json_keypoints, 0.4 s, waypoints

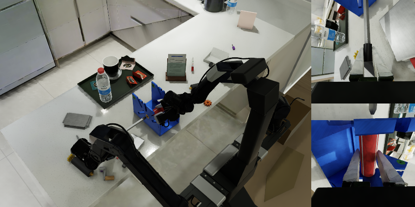R 407 25 72, 74 14 -66, 67 -3 74, 36. L 427 289 72, 42 -79 -44, -70 3 -71, 17. Camera -235 649 1148, 48 -45 -75, -69 -73 0
{"right": {"points": [318.8, 7.3, 151.2, 388.6, 25.4, 51.4, 425.9, 23.9, 92.7]}, "left": {"points": [376.9, 383.9, 125.7, 413.8, 289.2, 59.3, 439.8, 288.1, 85.6]}}

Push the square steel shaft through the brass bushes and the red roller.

{"right": {"points": [325.5, 6.5, 149.8, 400.3, 24.5, 55.3, 428.3, 23.4, 86.7]}, "left": {"points": [376.4, 383.6, 125.8, 418.9, 289.0, 64.4, 434.7, 288.3, 80.5]}}
